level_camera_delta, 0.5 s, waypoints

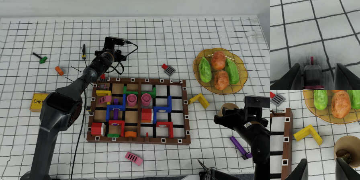R 312 626 218, 4 74 67, 100 0 -6, 28. L -85 842 589, 14 68 72, 98 0 -19, 34. Camera 866, 2 91 42, 100 -2 0

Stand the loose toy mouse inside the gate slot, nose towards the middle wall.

R500500500500500500501 L496501501499499500466
